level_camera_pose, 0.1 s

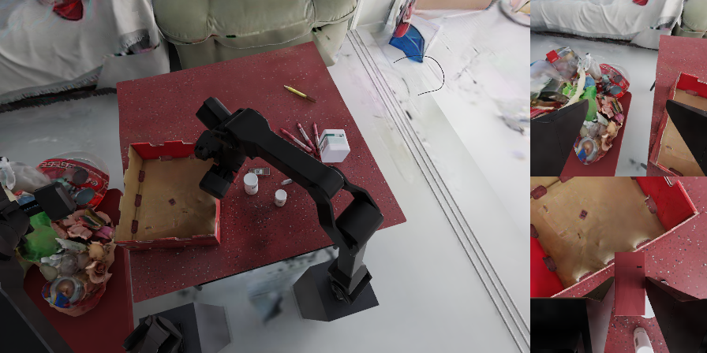R -108 656 334, -31 94 10, 43 4 90, 29. L -470 516 189, -43 65 62, 86 8 51, 86. Camera 802, -1 90 44, 100 1 0
R473664334469594510543504590029 L382629297457565562586508551086

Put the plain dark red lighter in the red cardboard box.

R456664335467594509532502595019
